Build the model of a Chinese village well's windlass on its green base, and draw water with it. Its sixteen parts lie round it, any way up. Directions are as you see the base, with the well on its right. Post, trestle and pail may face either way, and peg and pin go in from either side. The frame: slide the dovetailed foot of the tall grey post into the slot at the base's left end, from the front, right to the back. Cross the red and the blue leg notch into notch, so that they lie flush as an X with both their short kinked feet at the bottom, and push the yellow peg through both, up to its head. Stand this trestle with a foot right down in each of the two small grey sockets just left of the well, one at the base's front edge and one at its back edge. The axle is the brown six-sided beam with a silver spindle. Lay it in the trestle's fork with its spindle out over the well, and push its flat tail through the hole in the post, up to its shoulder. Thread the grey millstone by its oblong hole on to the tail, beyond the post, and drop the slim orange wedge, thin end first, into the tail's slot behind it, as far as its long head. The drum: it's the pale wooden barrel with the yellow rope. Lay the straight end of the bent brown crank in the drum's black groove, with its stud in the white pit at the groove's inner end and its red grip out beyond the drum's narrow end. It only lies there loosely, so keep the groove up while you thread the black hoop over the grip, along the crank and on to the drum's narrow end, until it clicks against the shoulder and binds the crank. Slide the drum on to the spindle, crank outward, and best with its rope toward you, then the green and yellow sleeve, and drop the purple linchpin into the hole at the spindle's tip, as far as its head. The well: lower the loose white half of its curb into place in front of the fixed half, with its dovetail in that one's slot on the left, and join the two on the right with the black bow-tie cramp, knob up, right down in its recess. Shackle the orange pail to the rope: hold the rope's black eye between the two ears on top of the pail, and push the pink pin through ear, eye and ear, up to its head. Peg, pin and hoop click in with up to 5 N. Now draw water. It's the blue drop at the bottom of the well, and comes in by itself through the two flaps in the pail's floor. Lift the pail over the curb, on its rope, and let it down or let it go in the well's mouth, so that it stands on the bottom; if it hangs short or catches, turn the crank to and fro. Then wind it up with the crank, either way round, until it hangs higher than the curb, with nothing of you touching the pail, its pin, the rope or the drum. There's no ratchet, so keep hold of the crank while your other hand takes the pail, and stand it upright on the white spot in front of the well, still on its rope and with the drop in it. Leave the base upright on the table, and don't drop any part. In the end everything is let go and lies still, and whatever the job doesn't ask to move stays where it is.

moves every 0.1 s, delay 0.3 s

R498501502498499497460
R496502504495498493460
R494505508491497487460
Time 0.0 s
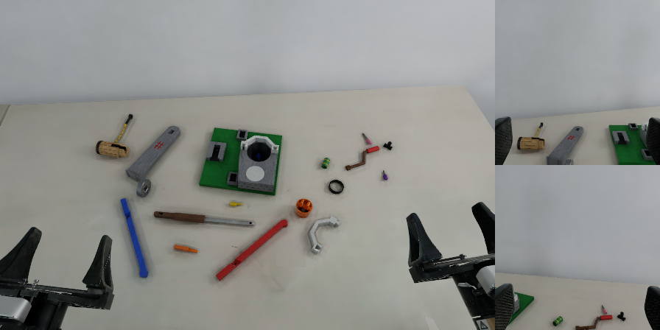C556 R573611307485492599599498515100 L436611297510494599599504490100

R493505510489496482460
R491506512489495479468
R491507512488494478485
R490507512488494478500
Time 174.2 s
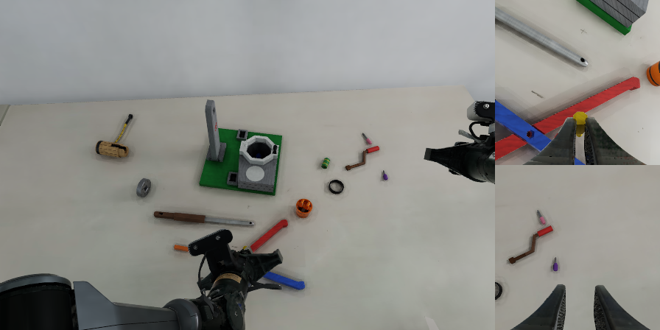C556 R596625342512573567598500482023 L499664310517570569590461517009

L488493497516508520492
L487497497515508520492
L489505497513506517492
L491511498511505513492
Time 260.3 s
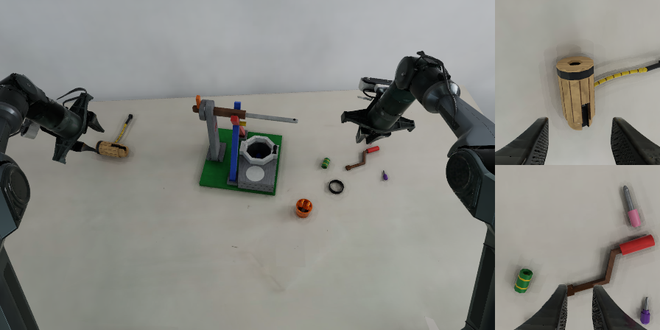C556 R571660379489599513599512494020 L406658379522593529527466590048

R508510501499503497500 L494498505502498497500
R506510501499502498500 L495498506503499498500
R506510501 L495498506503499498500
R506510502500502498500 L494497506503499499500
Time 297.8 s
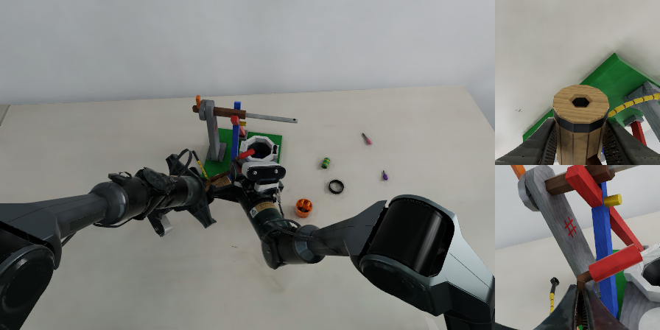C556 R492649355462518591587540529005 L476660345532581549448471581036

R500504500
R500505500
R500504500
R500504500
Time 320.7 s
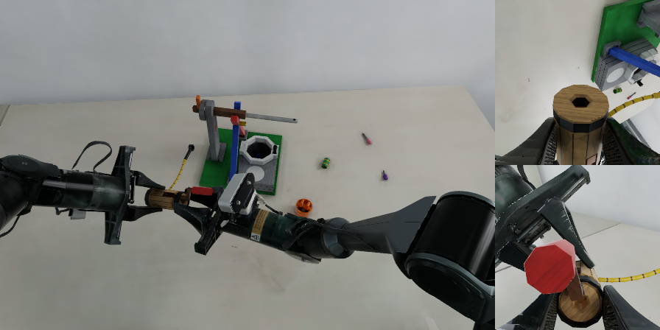C556 R468632324407504537537525590035 L457636326562573529512454588036

R497501500
R498501500
hold
hold
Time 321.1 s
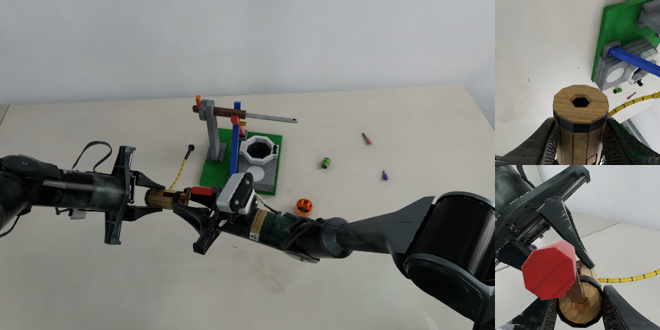C556 R468633324407504537537524590035 L457636326562573529512454588036

hold
R499501499 L503499499
R498502499 L505499497
R497503499 L508498496
R496504498 L510498495
R496504497 L510499493
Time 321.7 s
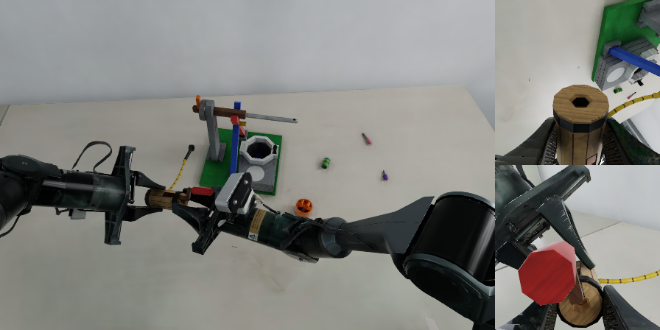C556 R467633324407505537537524590035 L457636326562573529512454588036

R496504496 L509499492
R500500500500500500490 L500500500500500500490
hold
hold
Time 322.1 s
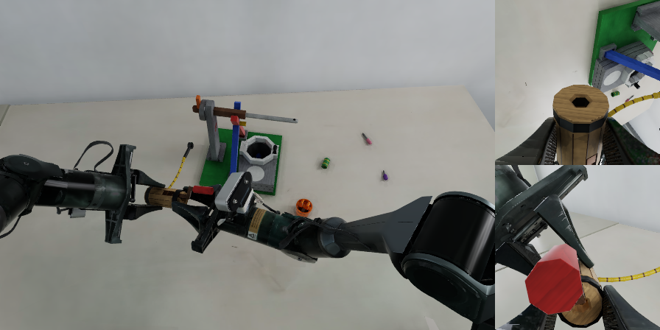C556 R467633325408504538538524589035 L457636327560573532512453587036

hold
L502499499
R499501499 L503499498
L503499498
R499501499 L504499497499501499490
R499501499 L504499497
R499501499 L504499498
R499501499 L504499498
L504499497
L504499497
L504499498
L503499498
L503499498
L501499499
R500500500 L500500500500500500490
R501500500 L498501501
R501499501 L496501502501499501490
L497501502
L497501502
L497501502
L497501502
L497501502
L497501502
L497501502
L497501501
L497501501
L498501501
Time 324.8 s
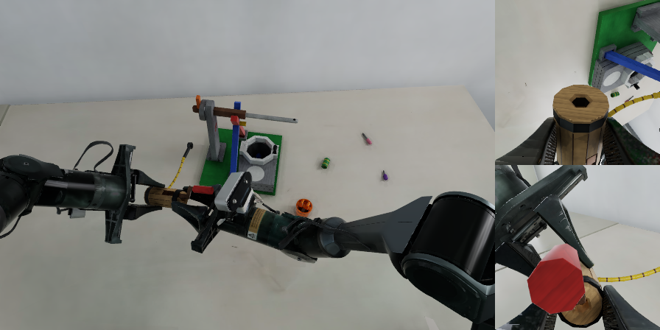C556 R467633325408504538538524589035 L457636327560574532512453587036

L498501501
L498501501
L498501501
L498500501
L498500501
hold
R500500500
R499501500
R499500500500500500514
R500500500500500500512
R500500500500500500507
hold
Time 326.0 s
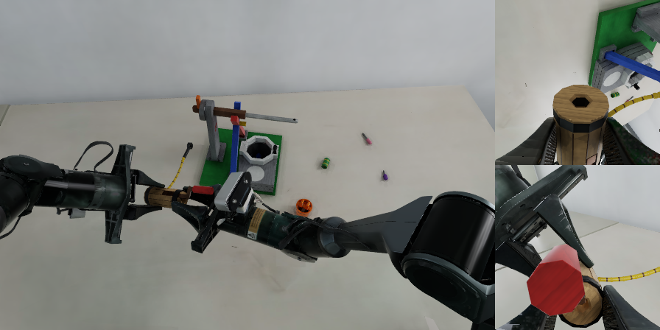C556 R467633325408505538538524589039 L457636327560574532512453587036

R500498500
R500498501
R509497497
R518495493
R528494489
R533492488
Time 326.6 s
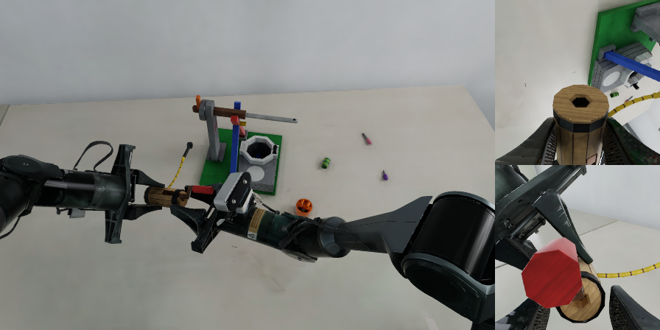C556 R467634325408506538538524589046 L457636327560573532512452587036

R537492486
R540492485
R531493489
R527493489
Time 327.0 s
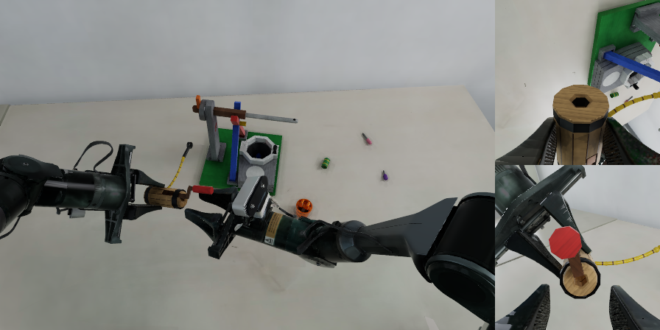C556 R476632321408506538538524589046 L457636327560574532512452587036

R527493489
R525490497499500503500 L508497505498499498490
R520486506497500504500 L516493509497497496490
R519481513496500506500 L523488515496495494490
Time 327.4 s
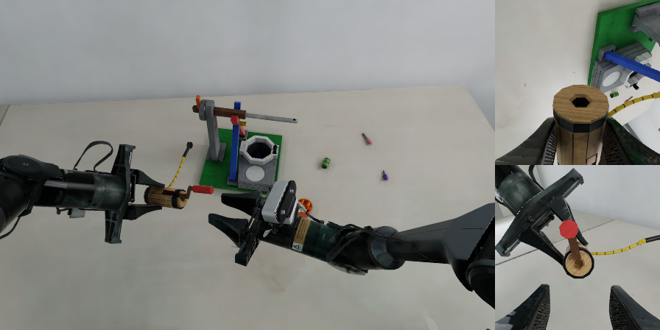C556 R486630318408505538538524589046 L457636327560574532512452587036

R520478516495500507500 L527485519495494492490
R524476520494500507500 L532483522494493490490
R527473521494499508500 L535482523494492489490
R520480514495499506500 L526487517495494492490
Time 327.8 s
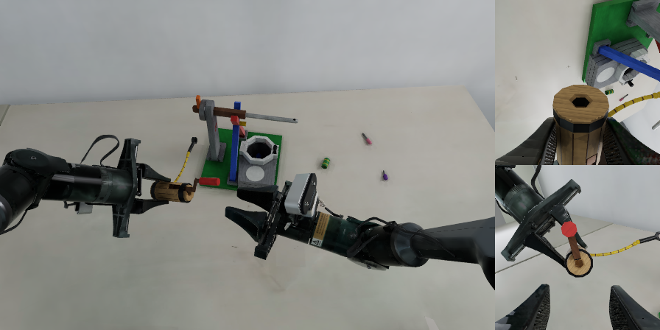C556 R494625321408503538537530588046 L462633331562572532507454589036

R522482513495499504500 L527486515495495492490
R527481514495500504500 L530485514494495492490
R530481516494500504500 L532485514494494491490
R533483516492501502500 L532485513493494491490
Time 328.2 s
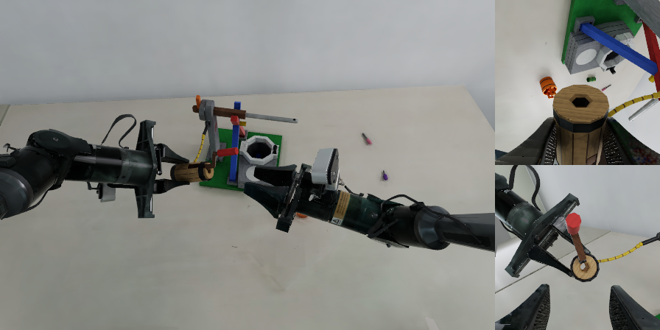C556 R501619328408500538535538586046 L471629337566567533496458591036

R535485515491501501500 L531485512493495491490
R538487516490502500500 L532485511493495491490
R526492511493502499500 L522490507495497494490
R514495513494502498500 L525489506495497493490
